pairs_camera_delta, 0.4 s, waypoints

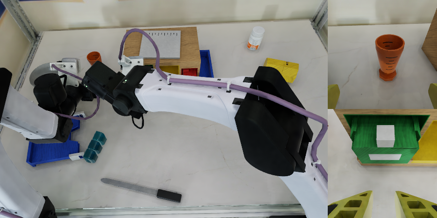R -76 -51 664, 2 -20 98, 100 -4 -3, 21. L -253 -107 727, 11 -66 75, 99 3 -11, 92. Camera 619, -5 -54 -84

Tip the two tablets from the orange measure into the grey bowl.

R: grip=-1 | L: position x=+7 y=-21 z=+1 rotation rx=+4.5 ry=+0.1 rz=+2.4 grip=+1
